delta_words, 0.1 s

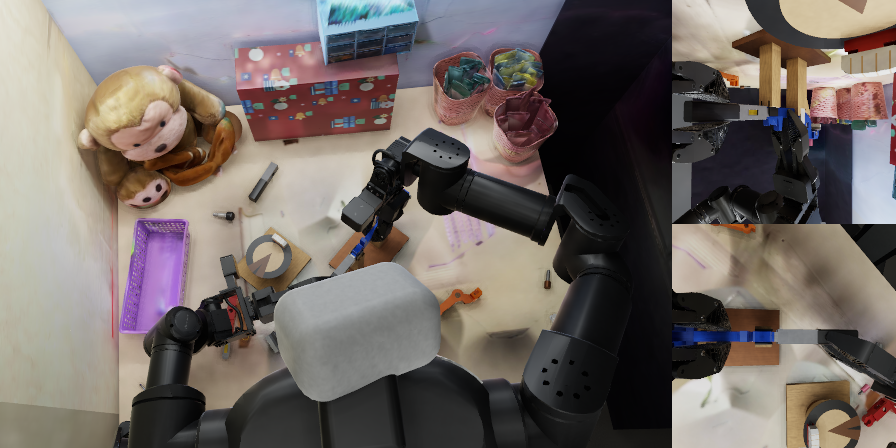R 54 1142 407, -16 97 -21, -78 0 63, 12. L -34 1147 303, 93 1 36, 1 -100 -1, 22. Camera 1266, -2 93 35, 100 2 0

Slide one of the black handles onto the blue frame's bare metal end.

R right 0 close 12 L right 5 away 5 tipaway 0 close 22
